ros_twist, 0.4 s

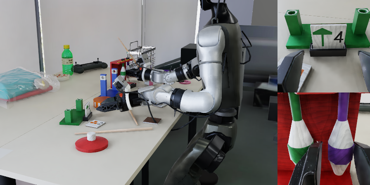R 432 -239 65, 98 -19 2, -19 -98 -1, 31. L 339 220 47, 94 22 -25, 22 -97 -2, 57. Camera -159 1178 400, 34 -90 -27, -93 -35 0

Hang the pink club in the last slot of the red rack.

right_twist: {linear: {x: -0.024, y: 0.005, z: -0.001}, angular: {x: 0.00, y: 0.00, z: 0.00}}
right_gripper: {position: 0.031}
left_twist: {linear: {x: 0.000, y: 0.000, z: 0.000}, angular: {x: 0.00, y: 0.00, z: 0.00}}
left_gripper: {position: 0.058}
